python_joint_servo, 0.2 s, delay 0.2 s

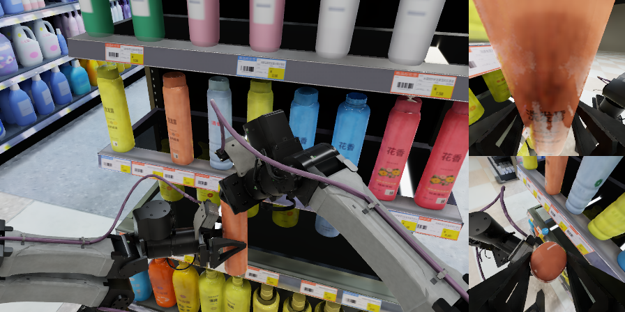R joints 52 61 77 -57 -2 -6, 175 5 340, 44 62 -65, 84 -54 5, 49. L joints -43 38 6 29 18 -2, 174 -2 212, 49 -87 -5, -87 -49 6, 59. Camera -325 -160 765, 80 26 -55, 31 -95 0
right.servo_j([0.911, 1.062, 1.352, -1.001, -0.029, -0.097])
right.gripper.move(0.049)
left.servo_j([-0.748, 0.669, 0.108, 0.510, 0.312, -0.043])
left.gripper.move(0.059)

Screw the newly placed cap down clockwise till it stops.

right.servo_j([1.131, 1.098, 1.374, -1.020, 0.377, 0.231])
right.gripper.move(0.006)
left.servo_j([-1.107, 0.681, 0.156, 0.494, -0.379, -0.085])
left.gripper.move(0.019)
